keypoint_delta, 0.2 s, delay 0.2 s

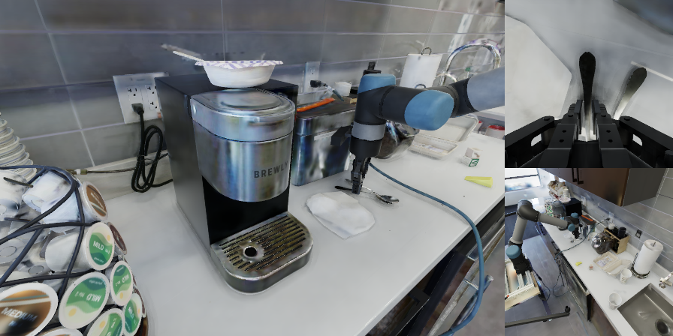R 304 386 589, 4 100 -3, 55 0 83, 11. Camera 411, 0 48 87, 100 0 0

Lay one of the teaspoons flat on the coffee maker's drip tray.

R495474493500500509494500488
